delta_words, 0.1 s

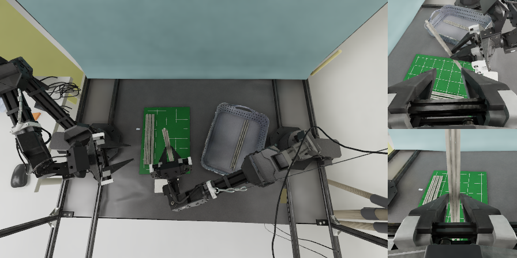R -101 649 102, -21 33 92, 98 9 19, 18. L -214 539 72, 84 47 29, 26 12 -96, 39. Camera 809, 0 96 27, 100 0 0

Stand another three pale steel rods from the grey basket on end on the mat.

R left 15 up 10 near 2 tipaway 12 ccw 3 tipleft 1 close 12 L right 2 down 1 away 1 tipaway 0 open 1
